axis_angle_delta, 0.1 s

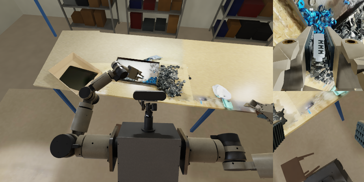R 175 -519 368, 55 0 -83, -53 -77 -35, 76. L 575 42 125, 33 -54 -77, 67 -45 60, 12. Camera -166 37 1035, 55 4 -83, 4 -100 -2

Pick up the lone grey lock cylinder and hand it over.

left position: -0.3 0.5 2.7; rotation: -0.72 0.53 0.45 15.6; gripper: 0.7
